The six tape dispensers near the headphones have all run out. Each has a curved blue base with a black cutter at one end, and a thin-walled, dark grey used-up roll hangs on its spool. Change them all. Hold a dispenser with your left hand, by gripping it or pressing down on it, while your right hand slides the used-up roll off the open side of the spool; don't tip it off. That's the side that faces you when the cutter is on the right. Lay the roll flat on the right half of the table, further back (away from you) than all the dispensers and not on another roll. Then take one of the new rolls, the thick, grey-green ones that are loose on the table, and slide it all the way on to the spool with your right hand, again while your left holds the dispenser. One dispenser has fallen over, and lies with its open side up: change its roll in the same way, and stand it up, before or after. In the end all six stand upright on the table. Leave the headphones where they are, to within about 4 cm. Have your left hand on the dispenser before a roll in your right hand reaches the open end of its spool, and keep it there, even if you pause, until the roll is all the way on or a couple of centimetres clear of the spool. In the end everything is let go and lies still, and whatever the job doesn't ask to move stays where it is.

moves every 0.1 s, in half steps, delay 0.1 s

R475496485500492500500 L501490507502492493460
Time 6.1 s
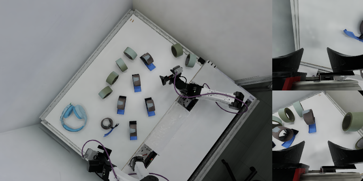C586 R554768304447537576584516551092 L441780153455589508543514589091

R448490468500484500500 L499480514503484485460
R444488466500484500500 L497476515503484485460
R433468464503484507500 L495470522505478483487
R425450468504490515500 L503470523505476478491
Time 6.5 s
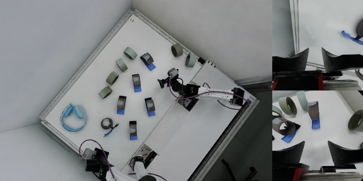C586 R549772298442544569579511560092 L440778155459591507540511591046

R416444463505488516500 L507470525504472473500
R429448473504492517500 L508476519504476479500
R433456472504494515500 L514480520502476477500
R434456469504494515500 L518482522503474475500
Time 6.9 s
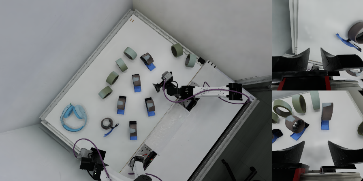C586 R540770291436544563573510567092 L438774159467594505532506594041

R419448457504492517500 L511476530503472472500
R430450467504494517500 L509480524502476477500
R435458468504496515500 L513484526502476477500
R436458462503494513500 L517488527503474475500
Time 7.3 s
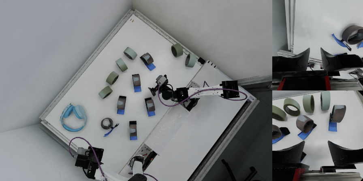C586 R530769285431544558568509573092 L438771162476597504523502597041

R421452450504492515500 L513486536503472472500
R436458462501494514500 L511488530502476477500
R439462462503496513500 L514490530502476477500
R438464458503494510500 L518492532503474475500
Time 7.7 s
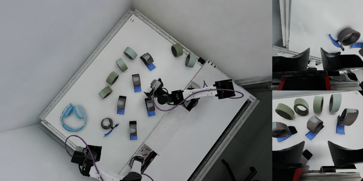C586 R522766277427543553562509578092 L438770166485599502513500599041

R425462445503492510500 L513494541505472471500
R438466455503494510500 L512496534504478476500
R443466458503494510500 L516498536505476475500
R442466454505494509500 L520500538505474475500
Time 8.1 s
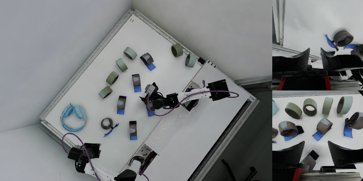C586 R513765269424543548556508582092 L437771170494600501503499600041

R429464441506492508500 L517500543507472471500
R442466454505494509500 L516500536505476475500
R446468456505494506500 L519504536505476475500
R446466456507492505500 L520506538506474472500
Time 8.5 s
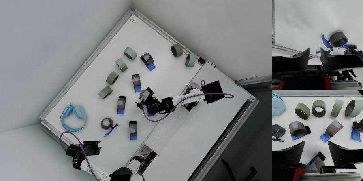C586 R505764260421543543551507586092 L437772174503600502493498600041

R432464442508490504500 L517508546507472471500
R449472453508492501500 L516506539505478475500
R454478455509492498500 L521508535504476473500
R455480454509492495500 L522508534506474472500
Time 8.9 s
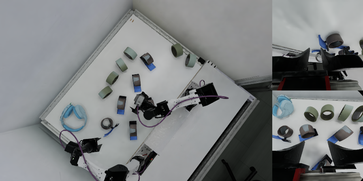C586 R496760252418541539546507589092 L437775179512599505483497598041

R442474441510488497500 L520514538506472469500
R457480453509490495500 L518512532504476473500
R458486452509490495500 L521510526504478476500
R457490450509488492500 L520504522504480476500
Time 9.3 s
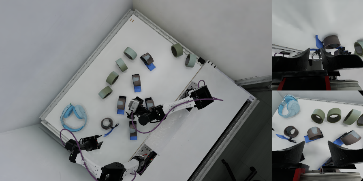C586 R488758244416542536541505591092 L438779182520598508473498596041

R443488433508486494500 L522504521504478476500
R459492446508486494500 L521504516504482479500
R460502445508486494500 L520500512503486482500
R460508445507484492500 L518492509503490487500
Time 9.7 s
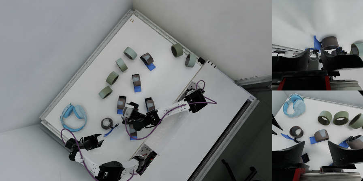C586 R480757236415543532536502593092 L439781184525596510466499594041

R445510432505482493500 L516492507501494489500
R459508443503486495500 L517492505501494489500
R462518443503484495500 L517492505501494489500
R462524443503484495500 L514492501501496489500
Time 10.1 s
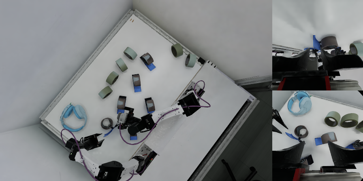C586 R473760227415545527530500595092 L439781185526596511464499593041

R449530433502482496500 L511494501501498492500
R462524446502486496500 L507496502
R464532449502484496500
R465528454500484497500
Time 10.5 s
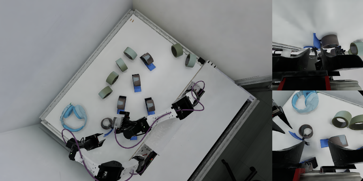C586 R467766219415548521524498597092 L441780185531594512463500593041

R455526451499484498500
R457526453499486498500
R469514466498488501500
R474508475498490501500
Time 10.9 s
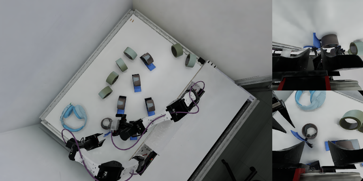C586 R461772214415550516518499598092 L441780185531594512463500593041

R476502480500490503500
R471500483498492504500
R470504485500492503500
R473502486500494503500
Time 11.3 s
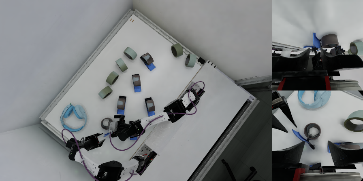C586 R459775211415551512514499599092 L441780185531594512463500593041

R473498489498494504500
R474496490498494504500
R475498495498496504500
R476496499
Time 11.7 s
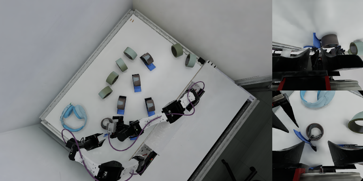C586 R457777209415552509511500599092 L441780185531594512463500593041

R480492501
R483488504
R484486503
R484486503
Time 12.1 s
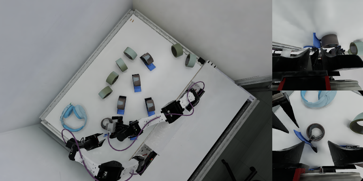C586 R456778208415552509510500599092 L441780185531594512463500593041

R485486504
R487488503
R491492502
R494494499
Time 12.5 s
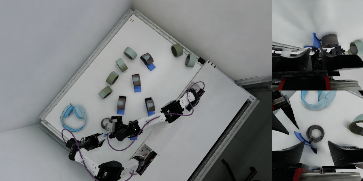C586 R455777209415551509510500599092 L441780185531594512463500593041

R496496498
hold
hold
hold
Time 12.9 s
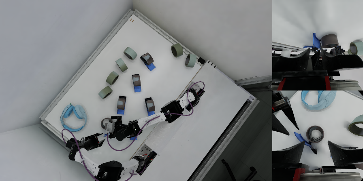C586 R455777209414551509510500599092 L441780185530594512463500593041

hold
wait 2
R496506495 L505512496500504500500
R494510492501500502500 L511522494500508500500
R494510492 L512526493500508500500
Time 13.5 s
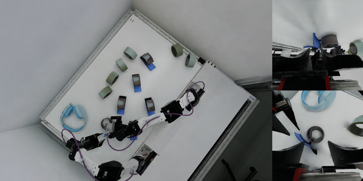C586 R454776209414550509510500599092 L441780185530595513463499593041

R496512495 L518530493500508497500
R496506498 L513526494499506498500
R495500497 L513526497
R493500498 L514526499
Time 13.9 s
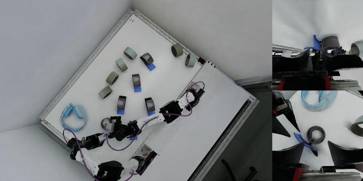C586 R453779208414550509510500600092 L442783185530595513464499593041

R494502499 L516528497
R496504501 L517528499
R498504501 L514524499
L512520498
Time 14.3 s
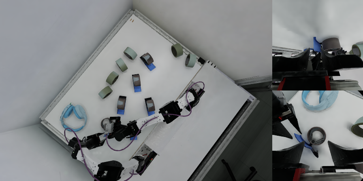C586 R452779208414550509510500600092 L442786185529595513465499594041

L512514498
L513512497
L515512496498502494500
L515512496498502494500
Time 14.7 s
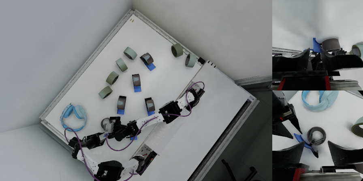C586 R452779208414550509510500600092 L442786185529595513465498594041

L513510497498502494500
L509508498
L506506498
L503502497499502498460
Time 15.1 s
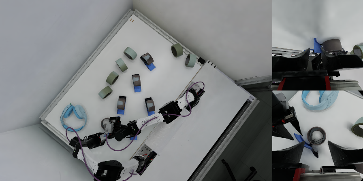C586 R452779208414550509510500600092 L444788185531594512465499594041

L502500499500502500460
L499500498500500500473
hold
hold
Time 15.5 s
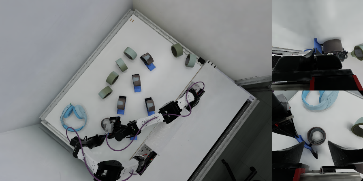C586 R452779208414550509510500600092 L444788185531594511466500594004

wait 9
R488508502500502500500
R480518504500504500500
R471528505
R472544510502504496500
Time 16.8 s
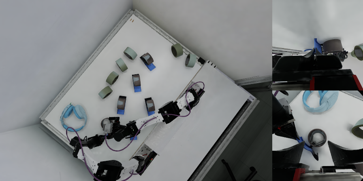C586 R450778207413548509510501599092 L444788185531594511466500594004

R473550511502504493500
R475546510502504493500
R487534506502502493500
R498524504502502493500
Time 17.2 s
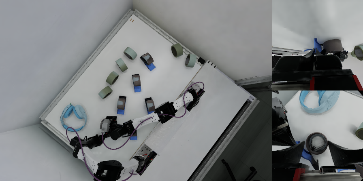C586 R444783208413548511513501599092 L444788185531594511466500594004

R508520504504500492500
R511518501502500493500
R508518501502500493500
R510518500502500493500
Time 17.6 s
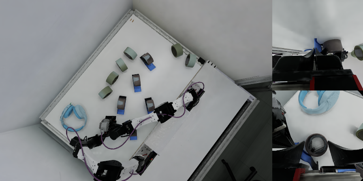C586 R443784209413548511513501599092 L444788185531594511466500594004

R510518500502500493486
R508518501501500494486
R507516499502500496489
R507514499
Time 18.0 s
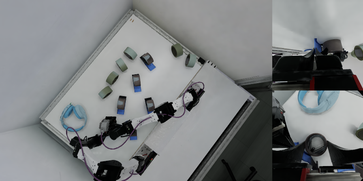C586 R443784209413549512513500599082 L444788185531594511466500594004

R507514499
R506514501
R504512502502500496506
R504512502
R504472502500500500500
R501432502500500503500
R501410504
R502388506
R499346506495500509500
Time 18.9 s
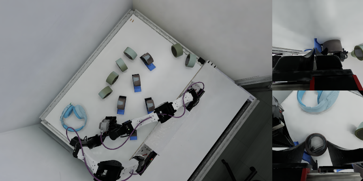C586 R444784210415551512513498599082 L444788185532594511466500594004

R496348501493500513500
R492356499493500516500 L496500501
R490322500490500523500 L493500501
R489338499490500523500 L493500501
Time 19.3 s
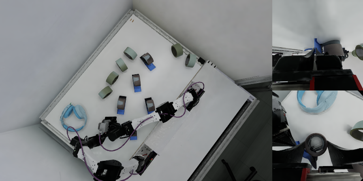C586 R445779210417554513513496599082 L445788185533594511467500594004

R489352499490500523500 L493500501
R495346532489502519500 L494498502
R494360533489502519500 L494498502
R499350562489504514500 L494498502
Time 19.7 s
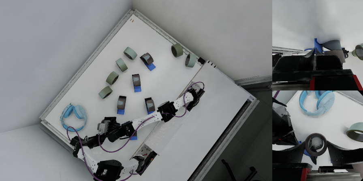C586 R446772211417554513513497599082 L445788185533594512467500594004

R498364555490504516500 L494498502
R502376563490504513500 L496498501
R507388566489502512500 L496498501
R512394572489502509500 L496498501
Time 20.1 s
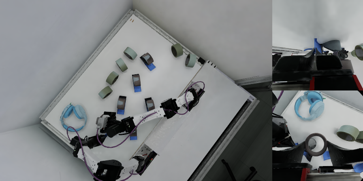C586 R446763221417554517518498598082 L445788186533594512466500594004

R507400556490500510500
R505392560489502514500
R508392563490502516500
R515396573490502513500
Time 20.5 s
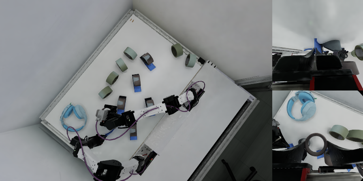C586 R448760232420557519522498597082 L445788186533594512466500594004

R507396556491500515500
R505396563490502516500
R509402565491502515500
R515408573493502513500
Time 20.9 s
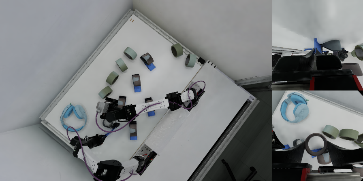C586 R450757243422558522527499596082 L445788186533594512466500594004

R511410558494500515500
R512406562494500515500
R513408564494500515500
R518412573496500514500
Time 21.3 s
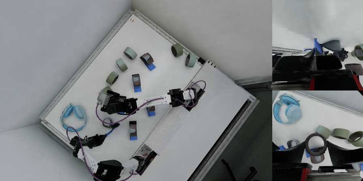C586 R452755254424560525531500595082 L444788185532594511466500594004

R514416558497500515500
R513416564497500515500
R513418564497500515500
R518420573497500515500
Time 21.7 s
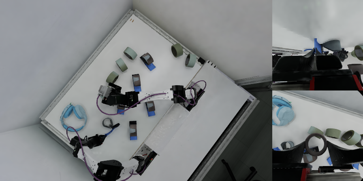C586 R455753265426562528535499594082 L444788185532594511466500594004

R514420558497500515500
R513418564498500517500
R513418564498500517500
R516422574498500517500
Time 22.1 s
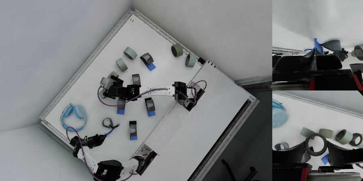C586 R458753277429563531539499592082 L444788185531594511466500594004

R512422560498500517500
R512422565499502518500
R512422562499500518500
R515424573501500517500
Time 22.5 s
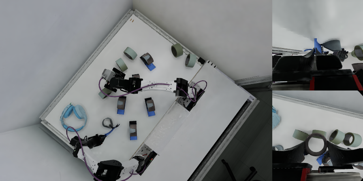C586 R461752288431564533543499590082 L444788185531594511466500594004

R510422556499498518500
R507436559500500516500
R503452552500500513500
R501466556498500510500
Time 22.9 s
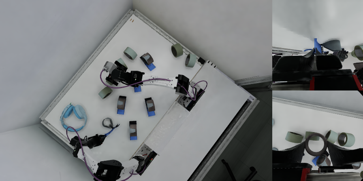C586 R464753299433565536546499589082 L444788185531594511466500594004

R499478565498500507500
R499476581499502508500
R496470588499502511500
R495462589500502513500
